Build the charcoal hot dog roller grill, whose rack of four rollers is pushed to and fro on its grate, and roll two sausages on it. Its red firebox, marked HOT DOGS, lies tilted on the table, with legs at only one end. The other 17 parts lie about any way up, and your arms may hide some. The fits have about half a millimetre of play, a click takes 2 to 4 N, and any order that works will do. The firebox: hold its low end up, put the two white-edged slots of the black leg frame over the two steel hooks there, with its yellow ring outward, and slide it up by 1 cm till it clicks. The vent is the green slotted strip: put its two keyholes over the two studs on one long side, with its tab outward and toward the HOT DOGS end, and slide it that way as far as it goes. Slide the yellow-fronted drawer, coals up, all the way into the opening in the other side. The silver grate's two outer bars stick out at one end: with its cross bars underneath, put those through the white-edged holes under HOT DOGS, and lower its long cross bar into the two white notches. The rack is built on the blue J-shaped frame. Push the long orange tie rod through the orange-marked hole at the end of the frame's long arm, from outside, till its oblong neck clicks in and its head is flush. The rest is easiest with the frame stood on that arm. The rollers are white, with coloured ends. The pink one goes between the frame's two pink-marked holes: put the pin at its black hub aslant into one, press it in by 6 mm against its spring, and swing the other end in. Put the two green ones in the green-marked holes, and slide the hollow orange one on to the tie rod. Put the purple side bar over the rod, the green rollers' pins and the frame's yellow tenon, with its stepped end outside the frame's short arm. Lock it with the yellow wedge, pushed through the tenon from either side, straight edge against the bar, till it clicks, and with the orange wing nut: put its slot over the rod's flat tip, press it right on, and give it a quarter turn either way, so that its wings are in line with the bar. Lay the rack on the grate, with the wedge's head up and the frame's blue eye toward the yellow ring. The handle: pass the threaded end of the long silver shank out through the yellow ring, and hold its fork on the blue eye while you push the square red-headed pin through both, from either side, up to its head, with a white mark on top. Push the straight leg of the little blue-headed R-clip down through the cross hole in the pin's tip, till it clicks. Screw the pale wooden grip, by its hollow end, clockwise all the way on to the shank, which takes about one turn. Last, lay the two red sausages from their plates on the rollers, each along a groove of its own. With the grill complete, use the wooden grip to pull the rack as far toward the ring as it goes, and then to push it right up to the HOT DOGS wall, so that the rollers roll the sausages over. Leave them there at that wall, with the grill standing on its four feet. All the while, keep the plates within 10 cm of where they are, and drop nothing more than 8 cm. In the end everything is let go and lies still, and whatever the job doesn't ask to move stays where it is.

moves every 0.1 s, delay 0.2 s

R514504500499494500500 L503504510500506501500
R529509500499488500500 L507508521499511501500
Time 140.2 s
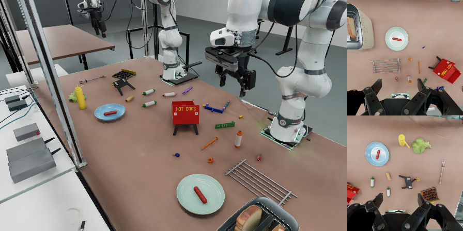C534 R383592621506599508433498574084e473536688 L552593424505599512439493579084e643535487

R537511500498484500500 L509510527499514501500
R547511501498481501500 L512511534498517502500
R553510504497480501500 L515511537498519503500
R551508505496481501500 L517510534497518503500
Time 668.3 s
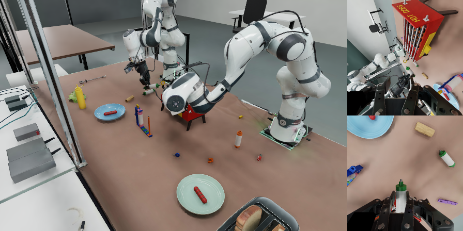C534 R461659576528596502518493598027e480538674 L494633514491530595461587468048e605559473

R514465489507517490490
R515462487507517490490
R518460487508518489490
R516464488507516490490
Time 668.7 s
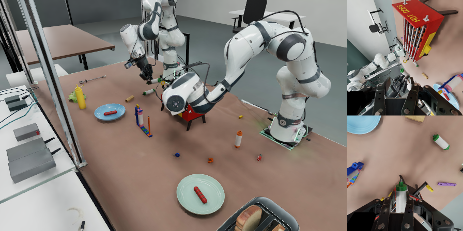C534 R467649573538592500531487594027e481537676 L494633514491530595461587468048e605559473

R519470485508517487490
R521475481509518485490
R523487477511519482490
R523498472512519481490
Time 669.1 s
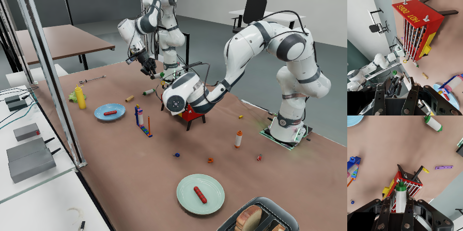C534 R473638570549587497543479588027e481537677 L494633514491530595462587468048e605559473

R522508467512519480490
R520515463513519479490
R518517462514518479490
R516515461514518479490
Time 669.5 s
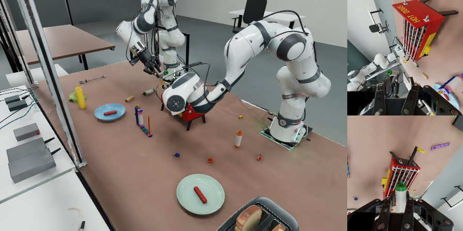C534 R482635565563577492553465577027e480538674 L494633514491530595462587468048e605559473

R515513461515517478490
R514510461515517478490
R512509462515516478490
R511509462515516478490
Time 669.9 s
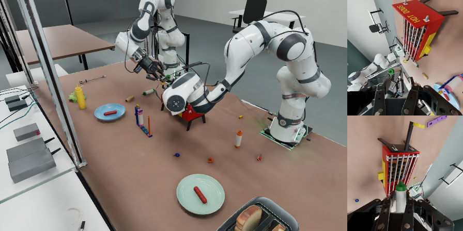C534 R489638556576564486556447564027e475543667 L494633514491530595462587468048e605559473

R506508471512511484490
R504508474512509485490
R503506475511508486490
R503505476511508486490
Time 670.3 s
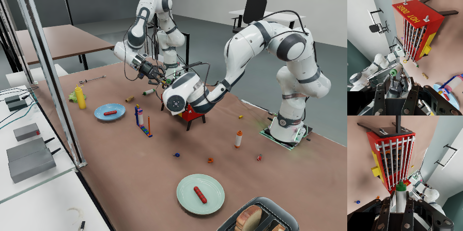C534 R493639548583551479554433550027e471547661 L494633514491530595462587468048e605559473

R503506478510507486490
R502507480510506488490
R501507481509505489490
R500507483509504490490
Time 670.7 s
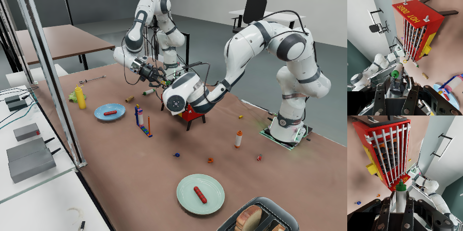C534 R494639543587543474550424542027e469550658 L494633514491530595462587468048e605559473

R500506483509504490490
R500506483509504489490
R500507486507503491490
R500507489506501493490
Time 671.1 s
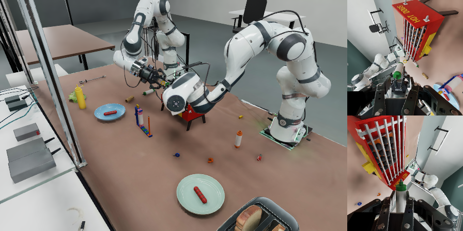C534 R495640540588538471546419537027e468552656 L494633514491530595462587468048e605559473

R499507491506500495490
R499506492505500496490
R499505492505499496490
R499505493505499496490
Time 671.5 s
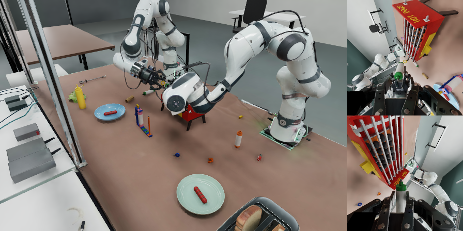C534 R495640538589535470544417535027e467553656 L494633514491530595462587468048e605559473

R499506493505499496490
R499506493505499496490
R499507493505500496490
R499507493505500496490
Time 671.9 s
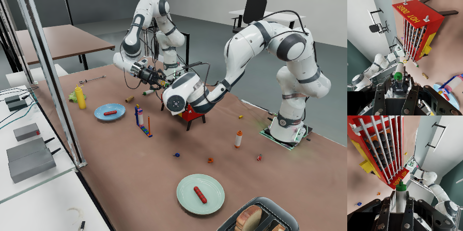C534 R495640538589535470544417535027e467553655 L494633514491530595462587468048e605559473

R499507494505500496490
R499507494506499496490
R499507494506499496490
R499507494505499497490
R499508494505499497490
R499508494505499497490
R499510492505499497490
R498512490505499497490
R498513490505499497490
R498512490505499497490
R499511491505499497490
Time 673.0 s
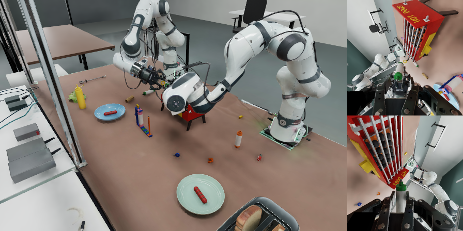C534 R495640538589534470544417534027e467553655 L494633514491530595462587468048e605559473

R499510492505499497490
R499509493505499497490
R499509493505499497490
R499509493505499497490
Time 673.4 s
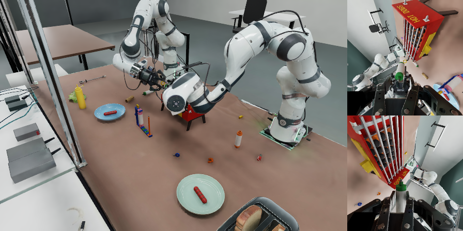C534 R495640537589534470543417534027e466554654 L494633514491531595462587468048e605559473

R499508494504499498490
R499507495504499498490
R500506496504499498490
R500505496504499499490
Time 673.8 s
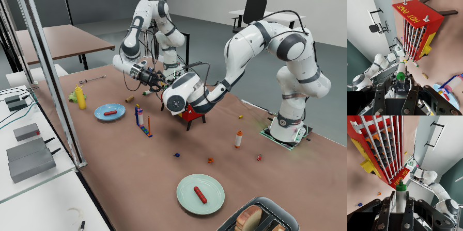C534 R495641536589533470543416533027e466555654 L494633514491531595462587468048e605559473

R500505496504499499490
R500505496504499499490
R499505496503499499490
R499506497503499499490
R499506497503499499490
R500506497503499499490
R500506497503499499490
R500506497503499499490
R499506497503499499490
R499506497503499499490
R499506497503499499490
R500505497503499499490
R500504498503499499490
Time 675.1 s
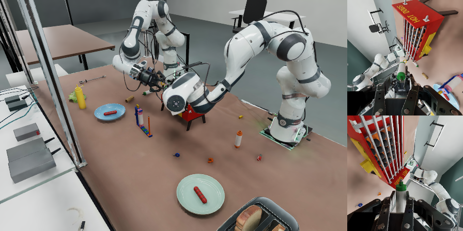C534 R495641536589533470542416533027e465555653 L494633514491531595462587468048e605559473

R500504498503499499490
R500504498503498499490
R500504498503498499490 L499502508
R500504498503499499490 L498505515
R499504498 L498504515
R499504499 L497505519499500499500
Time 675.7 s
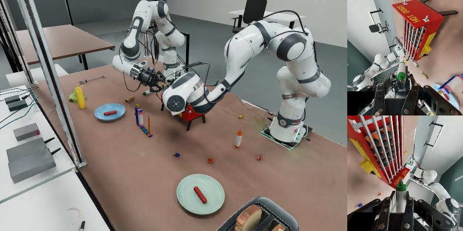C534 R495641536590533470542415532027e465555653 L494634515491531595462587468048e605559474

R499504499 L497504519
R499504499 L497503517
R499504499 L497502516
R499504499 L497501514
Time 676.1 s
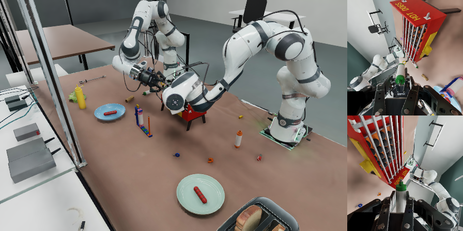C534 R495642536590533470542415532027e465556653 L494636519492532594462586467048e605559475

R500504499 L497500513500499499500
R500504499 L497499510
R500504500 L497498509
R500503501 L497498509
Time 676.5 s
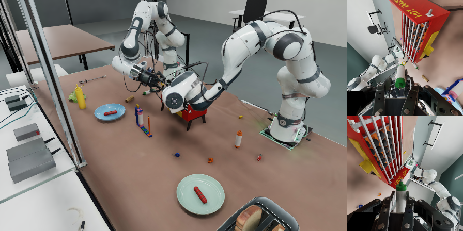C534 R495642535590532470541414531027e465556653 L494637523492533594462586467048e604559476

R500502502 L498498508
R500502502 L498498508
R500502502 L498498507
L498497505
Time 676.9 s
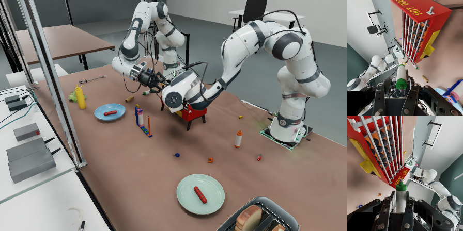C534 R495642535590532471541414530027e465557652 L493638524492533594462586466048e604559477

L498497504
L498496504
L498496504
L498496504
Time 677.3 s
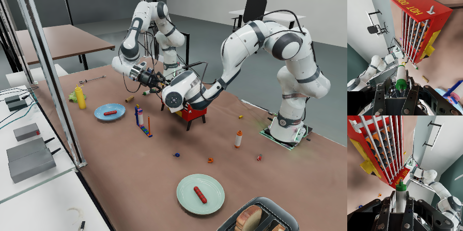C534 R495642535590533471541414530027e465557652 L493638525492533594462586466048e604559477

L498496504
L498496504
L498497503
L499498502
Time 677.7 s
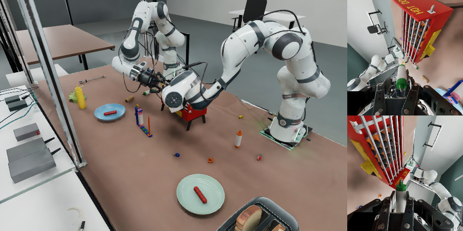C534 R495643536590533472541414530027e464557652 L493638525492533594462586467048e604559477

hold
hold
hold
L500502500501499499500
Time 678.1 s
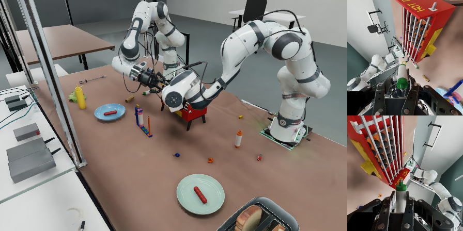C534 R495643536590533472541414530027e464557652 L493637526491532594462586467048e604559477

L500505500503498498500
L500505500503498498500
L500504499
L500502498
L499501497
L499501497
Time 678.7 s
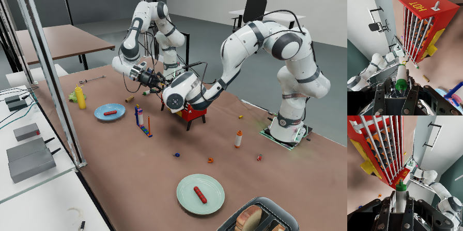C534 R495643536590533472541414530027e465557652 L493638526490531595464588468048e604559477

L499501497
L499501497
L499501497
L499501497
L499501498
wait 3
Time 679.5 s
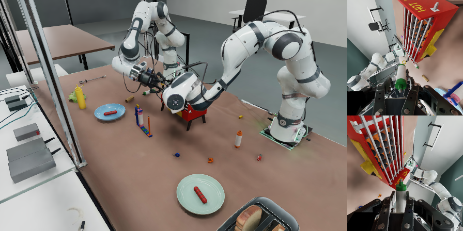C534 R495643536590533472541414530027e465557652 L493638525490531595464588468048e604559477

hold
hold
L499498501
L499498501
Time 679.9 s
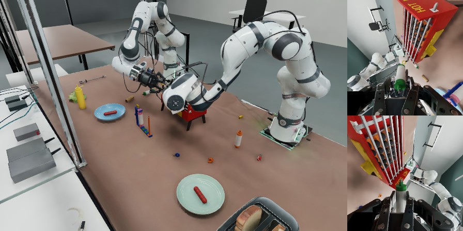C534 R495643536590533472541414530027e465557652 L493639526490530595465588468048e604559477

L499498501
hold
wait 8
L501501500
hold
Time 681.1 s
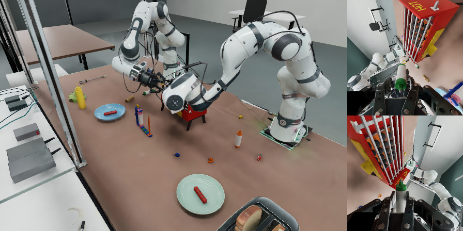C534 R495643536590533472541414530027e465557652 L493639526490530595464588469048e603560477

hold
hold
hold
L501501502
L501502504
L501502504
L501502504
L500502503
L500502502
L500502502
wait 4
L500502502
L500503504
L500503504
L500502503
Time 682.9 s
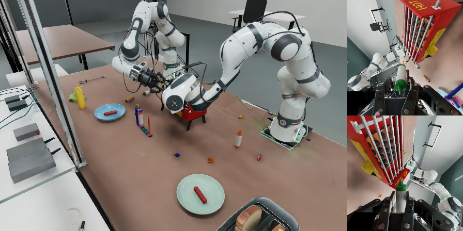C534 R495643536590533472541414530027e465557652 L493639527491529595464588469048e603560477

L500502501
hold
hold
hold
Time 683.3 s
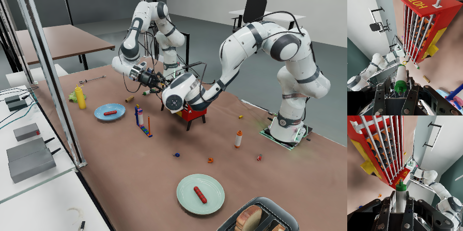C534 R495643536590533472541414530027e465557652 L493639528491530595464588469048e603560477

L500501502
L500502504
L501502504
L501501503
L501501502
hold
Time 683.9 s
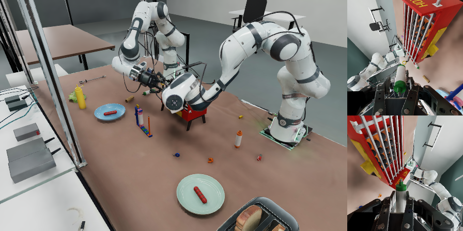C534 R495643536590533472541414530027e465557652 L492640528490530595464588469048e603560477

hold
hold
L501500501
hold
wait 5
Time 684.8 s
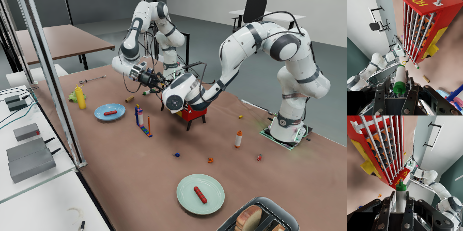C534 R495643536590533472541414530027e465557652 L492640529490530595464588469048e603560477

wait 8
L501499500500500500460
L501500500500500500460
L500500500500500500460
L500500499500500500469
L500500500500501500472
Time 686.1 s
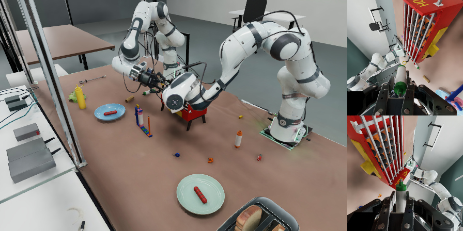C534 R495643536590533472541414530027e465557652 L493640529490530595464588469030e603559478

L500500500500501500472
L500500500500501500472
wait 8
R500500499500500500514
R500500499500500500514
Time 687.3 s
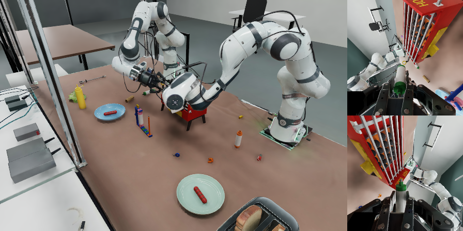C534 R495643536590533472541414530027e465557652 L493640529490530595464588468028e603559478

R500500499500500500514
R500500500500500500508
hold
L499501498
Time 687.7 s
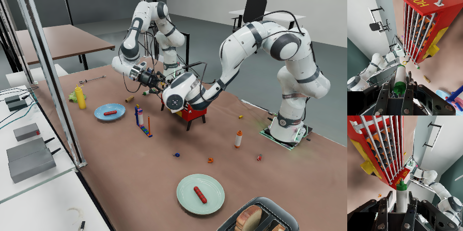C534 R495643536590533472541414530041e465557652 L493639529490530595464588469028e603559478

L499501498
L499501498
hold
hold
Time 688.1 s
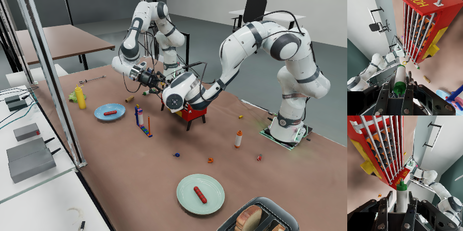C534 R495643536590533472541414530041e465557652 L493639529491530595463588469028e603559478

hold
hold
hold
hold
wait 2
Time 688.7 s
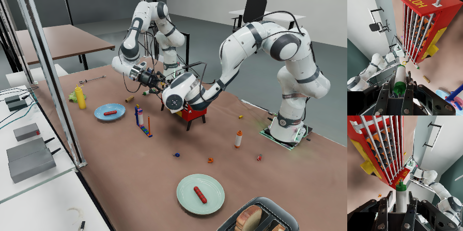C534 R495643536590533472541414530041e465557652 L493640529491530595464588469028e603560478

R498499500
R496498501
R492497502
R488495504
R483493506
R481491508
R483491509
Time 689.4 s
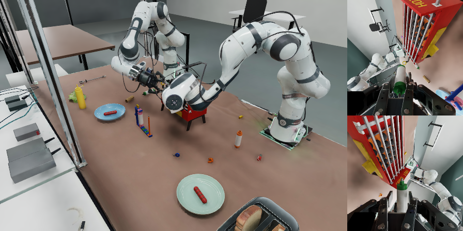C534 R493643535590533471542414530041e464557652 L492640529491530595464588469028e603560477

R485492509
R488493510
R489494510
R490494510501497501500
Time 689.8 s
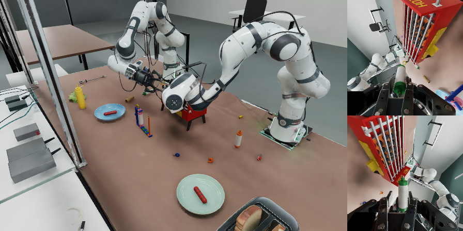C534 R488641536590532470541414530041e463557653 L492640529491530595464588469028e603560477

R492495510501497501500
R492494509
R491495509
R493496509
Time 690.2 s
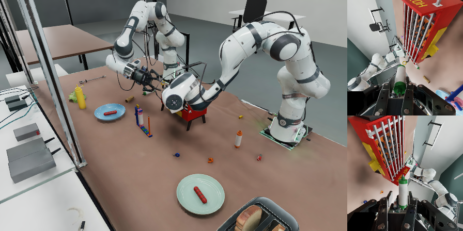C534 R485640537590532470541414531041e462557653 L492640529491530595464588469028e603560477

R495497509
R497497508
R498498508
R499498508
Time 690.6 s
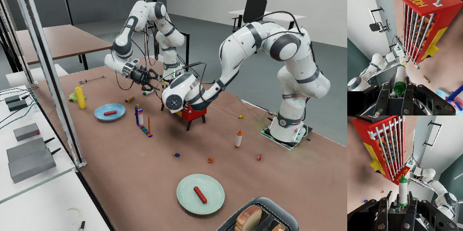C534 R484639537590532470541414531041e462557654 L493640529491530595464588469028e603560477

R499498508
R499498507
R499498507
R499498507
R499498507
R499498507
R498497506
R498497505
R499498503
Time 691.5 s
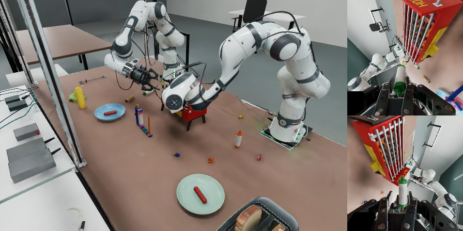C534 R484639538590533472541414531041e462557654 L492640529491530595464588469028e603560477

R500499503
R501499502
R501499502
R501499502
R501499502
R501499502
R501499502
R501499502
R501499502
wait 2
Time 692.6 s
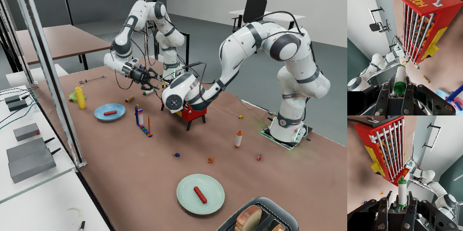C534 R483639539590533472541414531041e461557654 L492640529491530595464588469028e603560477

hold
hold
hold
hold
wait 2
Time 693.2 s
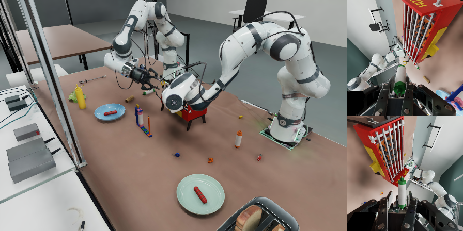C534 R483639539590533473541414531041e462557654 L492640529491530595464588469028e603560477

hold
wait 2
R497499509495497506500 L495509498493503502490
R493497519491493511500 L490518496486506504490
R489495528487489516517 L483523495481508506490
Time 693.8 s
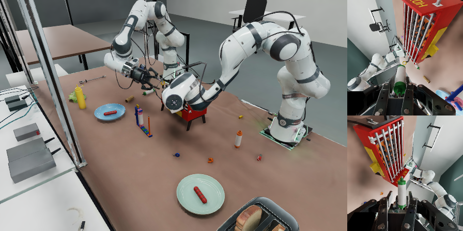C534 R483638539590533473541414531041e462556655 L493640529491531595464588468028e602560478

R487493534485488518517 L477526495479509507490
R486493536485487519516 L473528495479510508490
R485494538485486519500 L471530493479510508490
R484495539485485519500 L470530491479510508490
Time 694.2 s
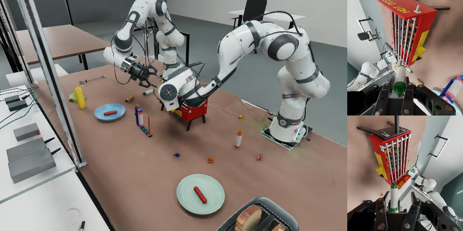C534 R480637547587543478548424544056e464552659 L490645526496548588456578455028e601561480

R482495538485485519500 L469529490478510508490
R481495538485484518500 L468525490478510509490
R480495539485484518500 L467522490478510509490
R479495539486483517500 L466518491478510509490
